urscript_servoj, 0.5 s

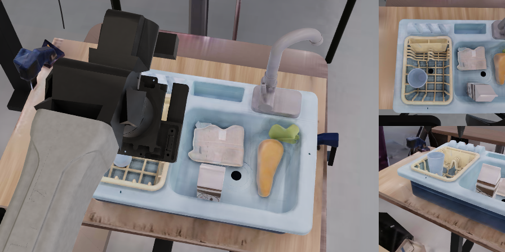R joints -3 84 88 -67 -1 -3, 303 -13 200, 46 0 -89, 1 -100 0, 74. Camera 8 -143 786, 51 10 -85, 19 -98 0
servoj([-0.0438, 1.4658, 1.5426, -1.1736, -0.0165, -0.0496])
rq_move(1)

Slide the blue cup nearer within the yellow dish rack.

servoj([-0.0438, 1.4643, 1.5460, -1.1834, -0.0211, -0.0498])
rq_move(0)
